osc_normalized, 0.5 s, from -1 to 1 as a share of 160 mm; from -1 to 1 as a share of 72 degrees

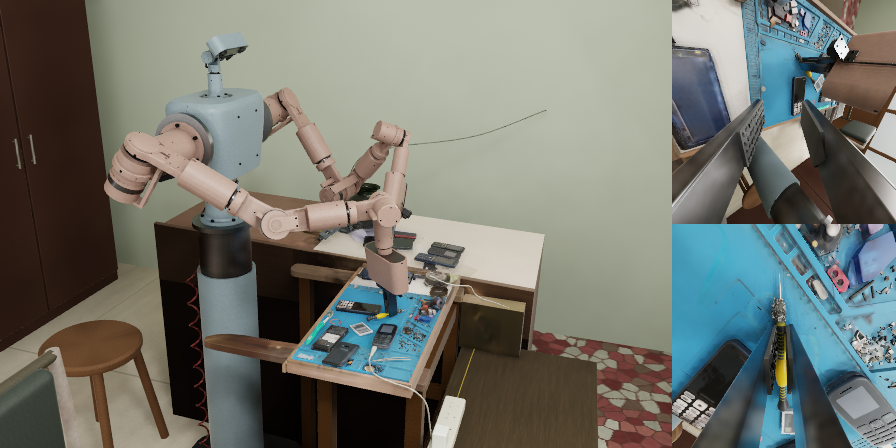R 533 -44 16, 9 12 -99, 77 -64 -1, 7. L 468 134 153, 4 -61 -79, 6 -79 62, 35. Camera 948 -1612 858, -32 88 -34, 94 35 0

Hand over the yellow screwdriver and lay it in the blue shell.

[-0.006, 0.004, 0.107, 0.000, 0.000, 0.000, 1.00, 0.000, 0.000, 0.000, 0.000, 0.000, 0.000, 0.17]
